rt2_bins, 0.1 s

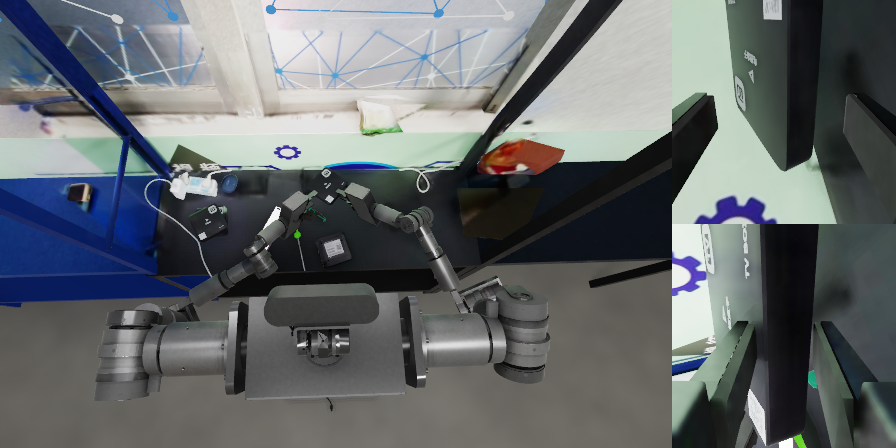R 511 -58 92, 57 66 -50, -32 -38 -87, 21. L 486 46 113, 70 -56 -45, -36 28 -89, 50. Camera -10 -11 1280, 33 -2 -95, -3 -100 1

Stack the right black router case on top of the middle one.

0 128 128 128 128 128 128 221 128 128 128 128 128 128 99
